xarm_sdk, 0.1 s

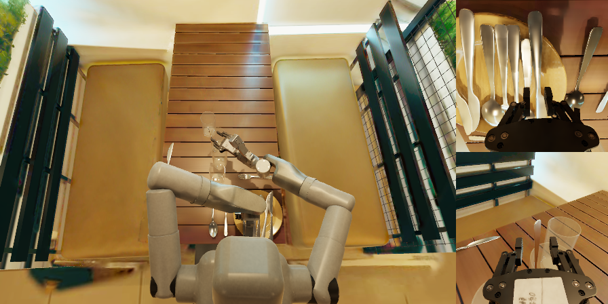R 570 112 195, 59 80 -10, 81 -58 11, 36. L 236 -28 82, -1 1 -100, -5 100 1, 19. Camera 68 54 1231, 39 0 -92, 4 -100 1
right.set_servo_cartesian([569.7, 112.0, 194.7, 130.5, -81.4, 103.7])
right.set_gripper_position(432)
left.set_servo_cartesian([235.9, -28.4, 82.3, 179.6, -0.3, -177.2])
left.set_gripper_position(226)

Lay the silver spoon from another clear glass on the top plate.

right.set_servo_cartesian([569.9, 112.2, 194.2, 130.8, -81.3, 103.3])
right.set_gripper_position(438)
left.set_servo_cartesian([236.3, -30.4, 94.4, 179.9, -0.3, -177.4])
left.set_gripper_position(225)
